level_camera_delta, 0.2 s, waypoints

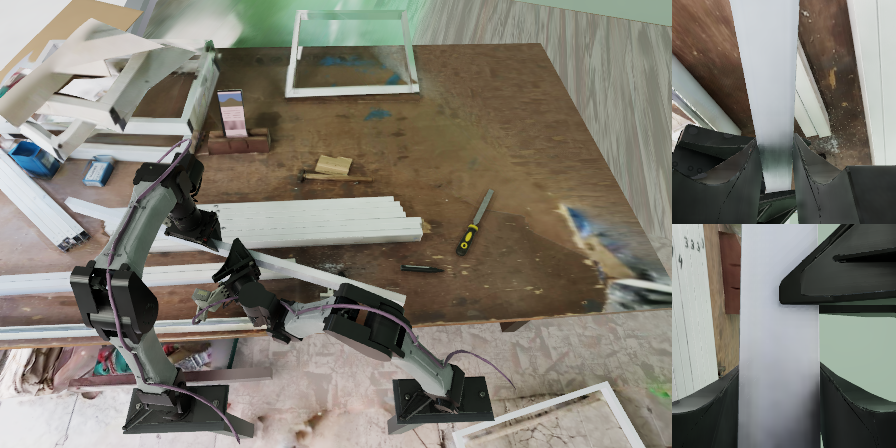R -238 822 443, -59 0 80, 0 -100 0, 43. L -291 810 447, 0 100 1, 30 -1 96, 19. Camera 978, 1 85 53, 100 -1 0

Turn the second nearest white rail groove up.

R496496497500497500457 L500500500500500500481
